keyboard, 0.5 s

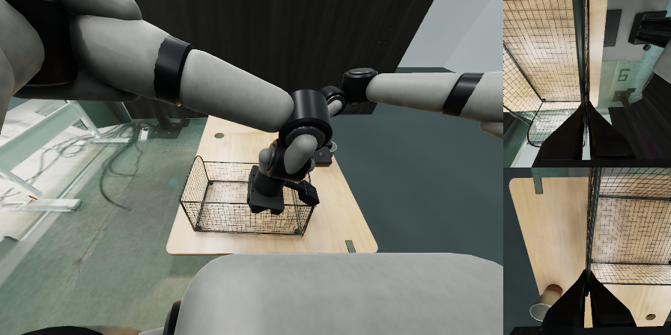R 154 371 367, 0 99 -15, -100 0 0, 5. L 10 365 219, -24 97 -1, -4 -2 -100, 4. Base. Camera 513, 0 72 70, 100 0 0

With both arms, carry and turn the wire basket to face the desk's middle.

R> d2 f4 w4 i1 x5 L> d7 f7 s1 i2 q2 x4
